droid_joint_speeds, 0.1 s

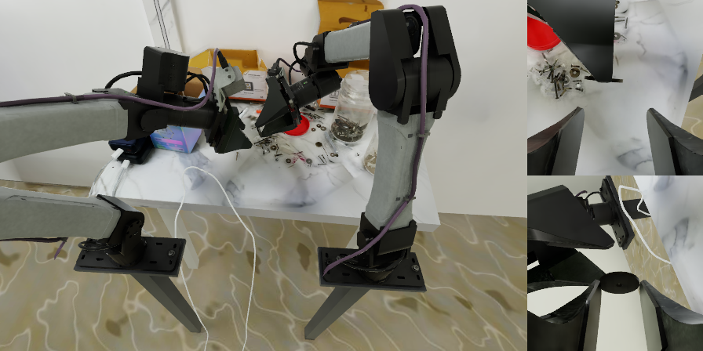R joints 17 114 83 -65 -68 -12, 261 -9 150, -30 88 -37, 22 -31 -92, 34. L joints -27 59 32 -2 38 21, 228 30 155, 33 -86 -39, -94 -35 -3, 55. Camera -217 -28 571, 62 2 -78, 5 -100 2

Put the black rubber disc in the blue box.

[0.00, 0.00, 0.00, 0.00, 0.00, 0.00, 0.67, 0.00, 0.00, 0.00, 0.00, 0.00, 0.00, 0.36]
